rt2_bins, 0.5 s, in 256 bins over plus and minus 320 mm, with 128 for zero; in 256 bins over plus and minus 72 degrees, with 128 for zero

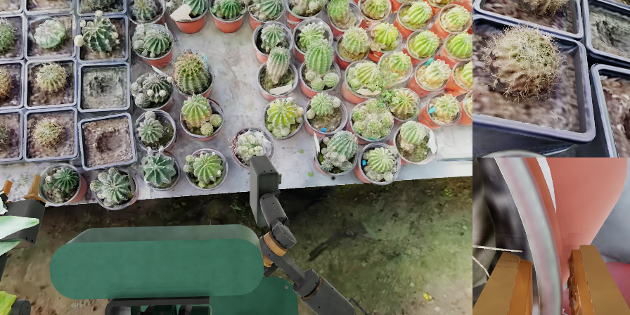R 382 -106 125, 60 16 -79, -80 1 -60, 9. L 345 424 241, 92 -1 -38, 10 -95 28, 72. Camera 222 -56 1101, 19 -1 -98, -2 -100 0

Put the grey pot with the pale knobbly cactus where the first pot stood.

0 114 100 125 128 128 128 255 128 128 128 128 128 128 0
